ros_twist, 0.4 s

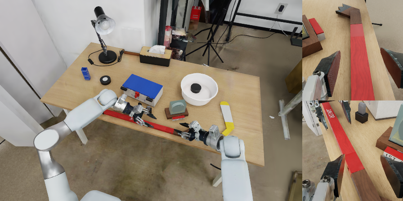R 538 -189 80, 36 81 -45, 91 -41 0, 49. L 544 -49 50, -3 -91 -41, -100 4 -1, 53. Camera 30 -184 952, 58 17 -79, 28 -96 0

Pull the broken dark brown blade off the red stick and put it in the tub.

right_twist: {linear: {x: -0.001, y: 0.001, z: 0.001}, angular: {x: 0.00, y: 0.00, z: 0.00}}
right_gripper: {position: 0.048}
left_twist: {linear: {x: 0.001, y: -0.011, z: -0.016}, angular: {x: 0.00, y: 0.00, z: 0.00}}
left_gripper: {position: 0.052}
